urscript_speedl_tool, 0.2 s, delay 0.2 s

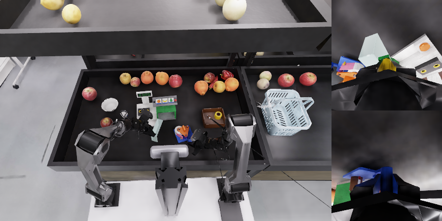R 123 1036 445, -65 67 36, -51 -3 -86, 21. L -115 963 498, 31 89 34, -77 2 64, 17. Camera 1084, -2 84 54, 100 2 0

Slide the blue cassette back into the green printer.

speedl(in_tool([-0.052, 0.054, 0.056, 0.15, -0.01, 0.11]), a=5) # right
rq_move(255) # right
speedl(in_tool([0.000, 0.000, 0.000, 0.00, 0.00, 0.00]), a=5) # left
rq_move(214) # left
